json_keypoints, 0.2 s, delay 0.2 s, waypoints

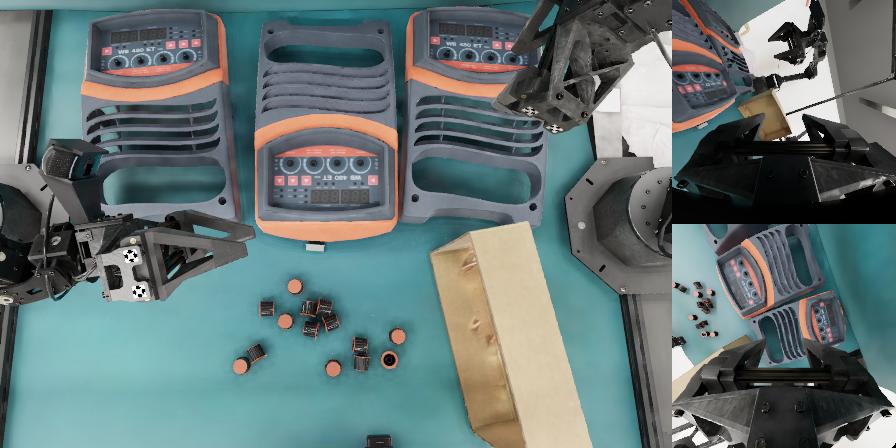R 115 -205 249, 16 34 -93, 91 -41 1, 63. L -55 80 236, 14 -99 0, -37 -5 93, 63. Camera -128 -12 675, 20 -2 -98, -2 -100 1
{"right": {"points": [96.1, -246.1, 360.5, 77.0, -188.3, 249.0, 153.3, -222.1, 249.6]}, "left": {"points": [-71.8, 199.1, 235.4, -70.5, 78.2, 274.0, -39.9, 82.4, 197.2]}}

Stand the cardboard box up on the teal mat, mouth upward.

{"right": {"points": [96.3, -246.2, 361.5, 77.0, -188.2, 250.1, 153.3, -221.9, 250.6]}, "left": {"points": [-81.5, 189.4, 234.5, -80.8, 68.7, 273.9, -50.0, 72.2, 197.3]}}
